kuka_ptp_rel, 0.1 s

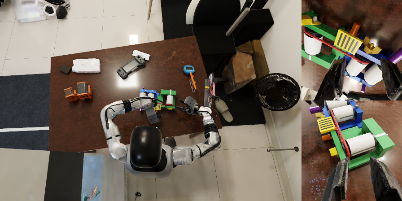R joints -29 -62 30 21 48 -7 56, 303 -176 85, 42 80 -43, 87 -49 -5, 30. L joints -103 40 -94 -1 1 1 -64, 285 3 96, 15 -14 -98, -25 95 -18, 56. Camera 1 -12 1078, 31 2 -95, 1 -100 -1

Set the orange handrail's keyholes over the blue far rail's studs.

R: PTP_REL {A1 -0.28, A2 -0.94, A3 -0.40, A4 -1.00, A5 1.03, A6 2.73, A7 -2.05}
R: GRIP(30.0)
L: PTP_REL {A1 0.81, A2 1.66, A3 0.91, A4 0.66, A5 -2.15, A6 0.08, A7 0.18}
L: GRIP(54.9)
